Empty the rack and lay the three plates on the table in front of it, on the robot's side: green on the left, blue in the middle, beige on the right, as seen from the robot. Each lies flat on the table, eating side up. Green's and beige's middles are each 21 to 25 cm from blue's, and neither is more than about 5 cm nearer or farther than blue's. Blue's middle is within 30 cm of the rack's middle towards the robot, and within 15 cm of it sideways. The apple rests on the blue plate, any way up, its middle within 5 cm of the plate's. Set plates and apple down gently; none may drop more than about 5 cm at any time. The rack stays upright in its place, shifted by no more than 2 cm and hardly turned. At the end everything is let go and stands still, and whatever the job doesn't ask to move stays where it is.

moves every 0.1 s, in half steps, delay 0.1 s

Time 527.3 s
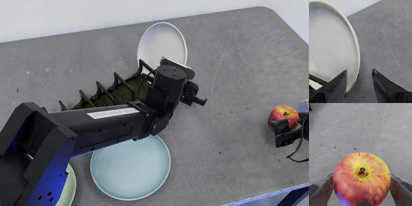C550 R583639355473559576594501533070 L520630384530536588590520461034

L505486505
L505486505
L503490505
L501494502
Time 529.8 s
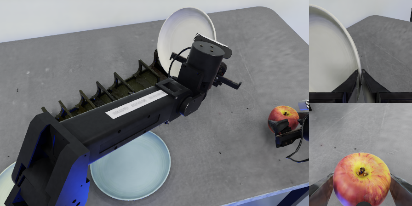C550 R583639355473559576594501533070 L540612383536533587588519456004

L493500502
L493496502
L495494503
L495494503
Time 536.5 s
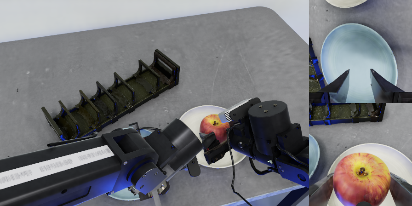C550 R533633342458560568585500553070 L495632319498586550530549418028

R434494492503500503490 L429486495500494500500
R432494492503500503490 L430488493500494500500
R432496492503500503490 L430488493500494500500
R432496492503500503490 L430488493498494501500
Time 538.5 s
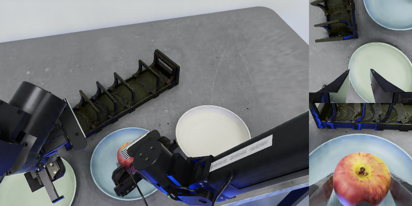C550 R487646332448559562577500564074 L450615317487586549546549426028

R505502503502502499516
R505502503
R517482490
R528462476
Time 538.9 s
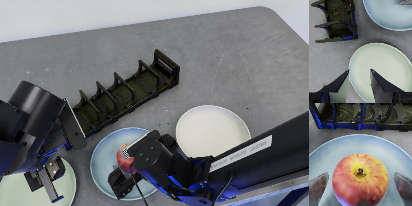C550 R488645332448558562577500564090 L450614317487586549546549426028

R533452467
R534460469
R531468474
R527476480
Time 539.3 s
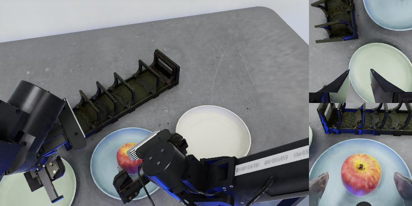C550 R492635326447557562576500564090 L450614317487586549546549426028

R519488488
R515490489
R515488489
R513484491
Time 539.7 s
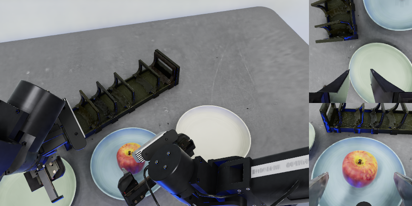C550 R495632323448558562576500564090 L450614317487586549546549426028

R512486495
R510488494
R510486494
R508486494
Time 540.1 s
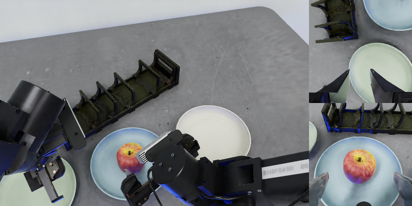C550 R496630322448559562576499564090 L450614317487586549546549426028

R507488496
R504494499
R504496501
R501498502
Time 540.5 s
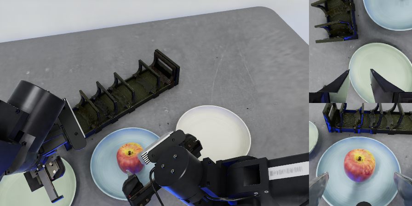C550 R497629321448559562577499564090 L450614317487586549546549426028

R501496502
R501496502
hold
hold
hold
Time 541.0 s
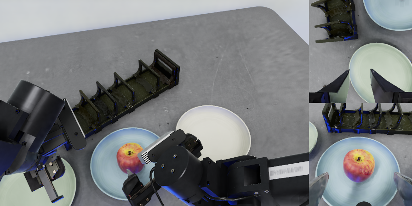C550 R497629321449559563577499564090 L450614317487586549546549426028

hold
hold
hold
hold
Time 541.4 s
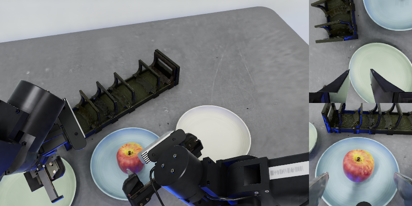C550 R497629321449559563577499564090 L450614317487586549546549426028

hold
hold
hold
hold
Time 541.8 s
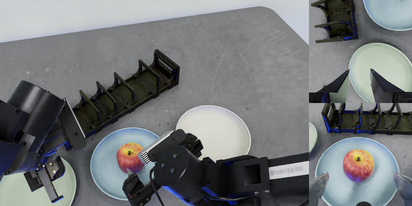C550 R497629321449559563577499564090 L450614317487586549546549426028

hold
hold
hold
hold
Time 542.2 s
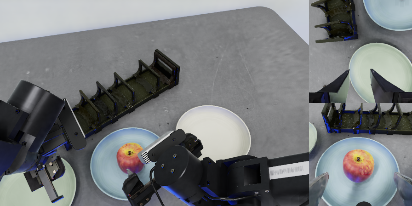C550 R497629321449559563577499564090 L450614317487586549546549426028

done
